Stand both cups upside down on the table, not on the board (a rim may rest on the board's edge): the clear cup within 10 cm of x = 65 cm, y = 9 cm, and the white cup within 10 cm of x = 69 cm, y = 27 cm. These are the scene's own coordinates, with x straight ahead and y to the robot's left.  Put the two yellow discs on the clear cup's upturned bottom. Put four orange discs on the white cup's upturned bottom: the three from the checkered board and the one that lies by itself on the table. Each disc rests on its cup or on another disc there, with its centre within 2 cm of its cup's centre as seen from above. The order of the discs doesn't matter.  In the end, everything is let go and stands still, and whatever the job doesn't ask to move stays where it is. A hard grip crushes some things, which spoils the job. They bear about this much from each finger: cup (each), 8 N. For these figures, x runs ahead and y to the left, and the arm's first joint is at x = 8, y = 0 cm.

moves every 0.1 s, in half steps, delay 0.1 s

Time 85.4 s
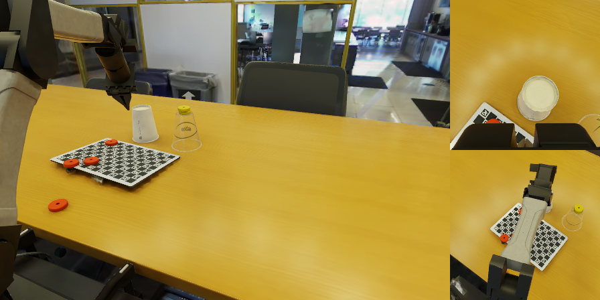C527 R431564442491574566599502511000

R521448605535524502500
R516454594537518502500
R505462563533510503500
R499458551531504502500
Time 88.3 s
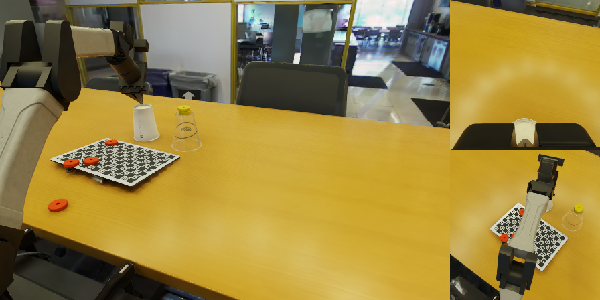C527 R435566459502563577600501497000

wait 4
R501484498502502501500
R499468496504502499500
R499444491509500499500
R498420487513500500500
R492412463511500498500
R485406440509500499500
R476420405503498497540
R471438388499496496540
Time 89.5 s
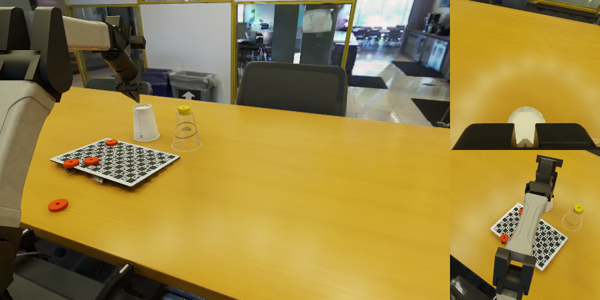C527 R433563452501565576600501497006

R468464366495496496540
R470482360495496496525
R470496354498496495510
R471500352499494496500
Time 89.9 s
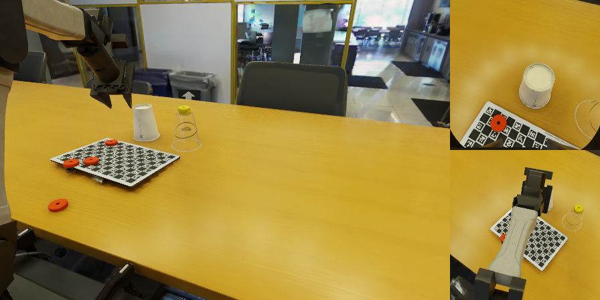C527 R427561433498571571600501501056

R469500352504494495500
R470502354508492496500
R470508354511492498500
R472514357515490499500
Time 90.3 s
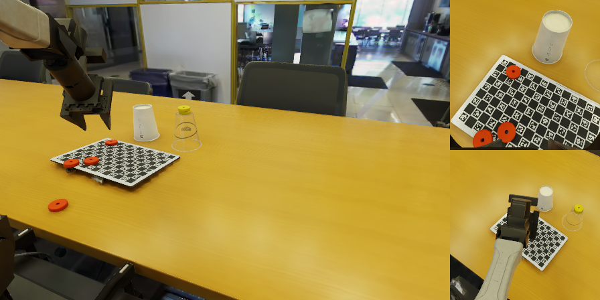C527 R420567402494576565600501508058

R470522356517488500500
R467528357518486502500
R470532369520486503500
R474536381521486505500
